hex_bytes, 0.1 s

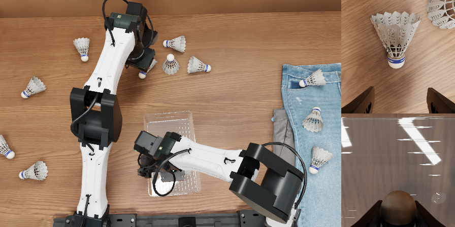R -3 910 149, 1 100 0, -8 1 100, 27. L -105 842 470, 6 99 11, 90 -1 -43, 49. Camera 939, -1 94 34, 100 1 0

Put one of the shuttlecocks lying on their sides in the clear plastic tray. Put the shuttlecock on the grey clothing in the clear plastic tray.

8088047E38008008007FB80E7F984980080080074C
